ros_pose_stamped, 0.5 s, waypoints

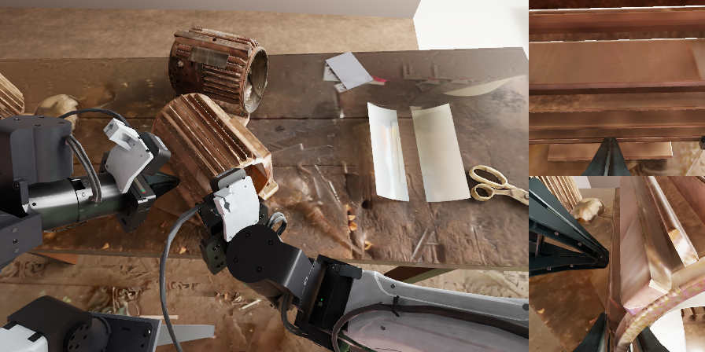R 203 127 134, 60 75 -29, 69 -67 -28, 15. L 238 189 141, 54 -53 -66, -71 -70 -2, 0. Camera 52 -1 554, 45 9 -89, 10 -99 -5
right_pose: {position: {x: 0.2029, y: 0.1268, z: 0.1338}, orientation: {x: -0.767, y: -0.237, z: -0.495, w: 0.333}}
right_gripper: {position: 0.0152}
left_pose: {position: {x: 0.2381, y: 0.1895, z: 0.1410}, orientation: {x: 0.839, y: -0.353, z: 0.385, w: 0.153}}
left_gripper: {position: 0.0000}

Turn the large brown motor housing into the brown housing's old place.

right_pose: {position: {x: 0.2264, y: 0.0779, z: 0.1425}, orientation: {x: -0.761, y: -0.240, z: -0.497, w: 0.339}}
right_gripper: {position: 0.0000}
left_pose: {position: {x: 0.2370, y: 0.1700, z: 0.1374}, orientation: {x: 0.860, y: -0.301, z: 0.389, w: 0.135}}
